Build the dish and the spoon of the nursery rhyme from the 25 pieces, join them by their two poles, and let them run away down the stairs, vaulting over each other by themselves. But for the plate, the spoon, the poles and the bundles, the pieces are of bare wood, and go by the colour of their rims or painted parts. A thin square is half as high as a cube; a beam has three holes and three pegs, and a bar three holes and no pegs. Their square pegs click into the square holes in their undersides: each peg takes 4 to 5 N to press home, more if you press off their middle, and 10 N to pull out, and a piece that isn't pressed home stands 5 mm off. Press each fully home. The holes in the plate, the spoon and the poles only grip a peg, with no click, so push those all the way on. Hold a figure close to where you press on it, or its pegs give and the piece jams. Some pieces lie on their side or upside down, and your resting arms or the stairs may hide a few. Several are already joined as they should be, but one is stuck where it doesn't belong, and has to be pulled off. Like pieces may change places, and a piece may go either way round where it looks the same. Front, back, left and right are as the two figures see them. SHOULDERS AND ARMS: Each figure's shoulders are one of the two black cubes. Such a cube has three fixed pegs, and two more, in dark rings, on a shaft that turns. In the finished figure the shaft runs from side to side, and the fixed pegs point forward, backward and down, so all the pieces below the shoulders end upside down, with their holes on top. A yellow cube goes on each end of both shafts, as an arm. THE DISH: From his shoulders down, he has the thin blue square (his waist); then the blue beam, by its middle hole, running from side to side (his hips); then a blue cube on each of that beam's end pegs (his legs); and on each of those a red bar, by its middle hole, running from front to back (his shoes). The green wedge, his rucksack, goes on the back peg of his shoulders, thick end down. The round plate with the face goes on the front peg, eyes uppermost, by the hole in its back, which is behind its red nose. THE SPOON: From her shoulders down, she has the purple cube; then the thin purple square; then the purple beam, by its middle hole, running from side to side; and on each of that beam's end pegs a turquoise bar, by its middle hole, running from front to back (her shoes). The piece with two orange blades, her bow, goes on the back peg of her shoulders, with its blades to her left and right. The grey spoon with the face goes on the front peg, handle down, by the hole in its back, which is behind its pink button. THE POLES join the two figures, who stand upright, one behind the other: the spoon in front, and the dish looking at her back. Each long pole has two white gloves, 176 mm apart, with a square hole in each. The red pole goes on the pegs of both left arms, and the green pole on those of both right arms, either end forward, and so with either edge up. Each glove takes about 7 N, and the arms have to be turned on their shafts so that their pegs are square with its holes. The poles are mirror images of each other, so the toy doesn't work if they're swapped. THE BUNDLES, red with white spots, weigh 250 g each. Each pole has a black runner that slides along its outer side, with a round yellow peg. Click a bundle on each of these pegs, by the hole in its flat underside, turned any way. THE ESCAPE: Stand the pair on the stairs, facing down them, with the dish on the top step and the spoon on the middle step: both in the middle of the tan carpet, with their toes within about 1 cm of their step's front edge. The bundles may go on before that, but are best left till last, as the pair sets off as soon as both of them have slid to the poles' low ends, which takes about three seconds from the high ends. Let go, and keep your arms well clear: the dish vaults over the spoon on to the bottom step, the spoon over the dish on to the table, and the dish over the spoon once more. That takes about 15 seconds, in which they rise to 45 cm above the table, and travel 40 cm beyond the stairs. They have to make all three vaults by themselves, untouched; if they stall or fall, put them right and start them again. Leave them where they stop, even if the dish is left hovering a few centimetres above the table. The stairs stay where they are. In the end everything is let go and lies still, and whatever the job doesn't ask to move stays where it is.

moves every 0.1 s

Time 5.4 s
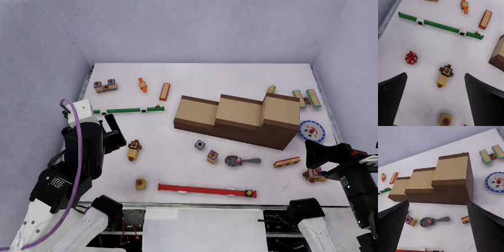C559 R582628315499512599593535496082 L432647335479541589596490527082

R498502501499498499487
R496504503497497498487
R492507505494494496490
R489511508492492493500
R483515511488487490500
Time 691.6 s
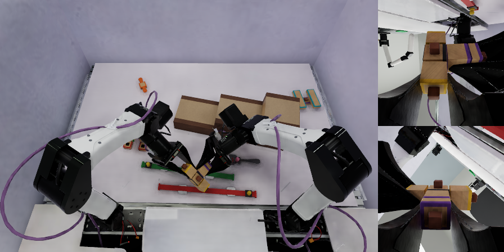C559 R504674312420542457559565453031 L497669309561565456560497580031

R495483508502501507490 L499509499499503505490
R495487507502501506490 L499507501499503504490
R495487507502501506490 L499507501499503505490
R496489506501501505490 L500506502499503504490
R497492505501501504490 L500504503499503504490
R498495503501501502490 L500503504500503503490
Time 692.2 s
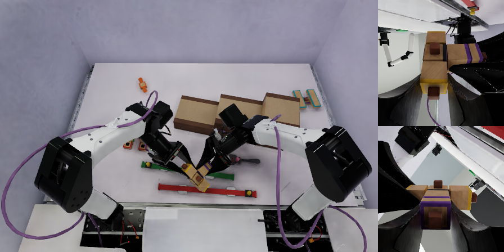C559 R504674312420542457559565453031 L497669309561565455561499579031

R499497502501501501490 L500501504500503502490
R500500501501500500490 L501500505500503502490
L501500505500502502490
R501500502 L501500505
R501500503 L500501505
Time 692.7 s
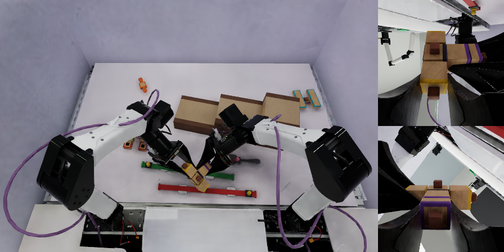C559 R504674312420542457559565453031 L498669309560565454561499579031

R500500503 L500501505
R500500502 L501501505
R500500502 L501501505
R500500503 L500501505
R501500503 L500501505
R501500503 L500501505
R500500503 L501501505
R500500502 L501501505
R500501502 L501501504
R501501502 L501501505
R501501503 L501501505
R501501503 L501501504
R501501502 L501501505
R500501502 L501501504502501501540
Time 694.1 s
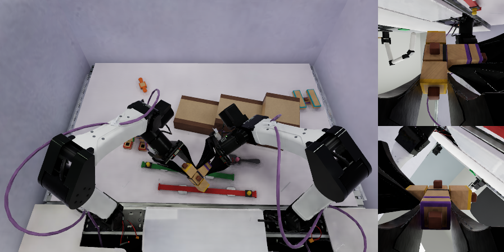C559 R504674312420542457559565453031 L498669309559565453562500579032

L501501505502501501540
R500501502 L501501505502501501538
R501501502 L500501504502501501505
R501501502 L500502504
R501501503 L500502503
R501501502 L500502503
R501501502 L500502503
R500501502 L500502504
R501501502 L499500504
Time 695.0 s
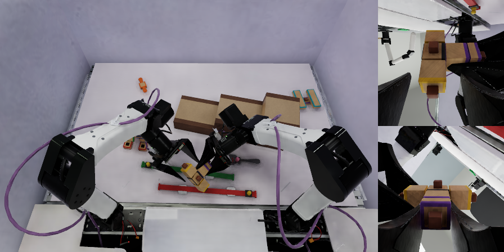C559 R504674312420542457559565453031 L498668309560565453562499578071

R501501502 L497497505
R501501502 L493492506
R501501502 L490488507
R501501502 L484480512501501503500
R501501502 L479475516502501504500
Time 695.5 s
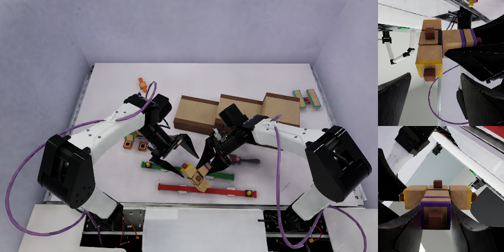C559 R504674312420542457559565453031 L496662312561565455562496578071

R501501502 L475480525508503507500
R500501502 L472489530513505510500
R500501502 L472504534516506514500
R501501502 L474515537518507516500
R501501503 L476523539519507518500
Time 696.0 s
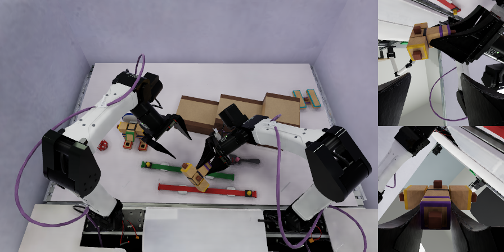C559 R504674312420542457559565453031 L490657325555577466566486574071

R501501503 L477526543520506518500
R501501502 L481522533515504514500
R500501502 L481522538516503514500
R500501502 L481522542518503514500
R501501502 L484519539516503512500
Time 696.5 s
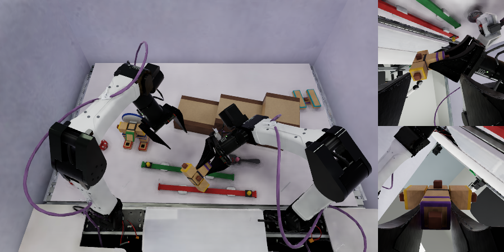C559 R504674312420542457559565453031 L486663336542588478572483568071

R501501502 L483520544518503512500
R501501503 L482521548519503513500
R501501502 L484518543518502512500
R501501502 L483519548519502513500
R500501502 L481519551520502514500
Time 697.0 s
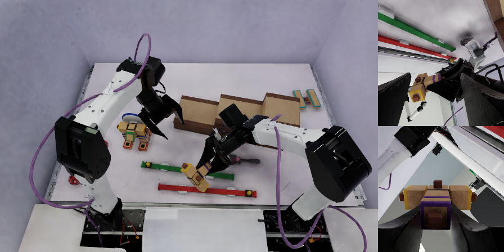C559 R504674312420542457559565453031 L483668347533594491576479562071

R500501502 L482517547518502513500
R501501502 L481518552519502513500
R501501503 L479518553520502514500
R501501503 L481515550519501513500
R500501502 L479516553520502514500
